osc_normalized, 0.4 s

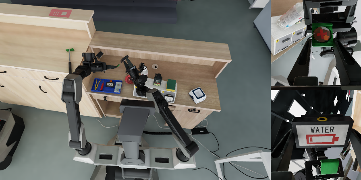R 519 82 373, 65 53 55, 45 31 -83, 76. L 468 154 355, 29 -92 -25, -50 -37 78, 30. Camera -152 -27 1104, 51 3 -86, 6 -100 -1

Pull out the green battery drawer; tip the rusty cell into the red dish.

[0.014, -0.012, -0.007, 0.000, 0.000, 0.000, 0.34, 0.165, -0.054, -0.319, 0.219, -0.153, 0.057, 1.00]
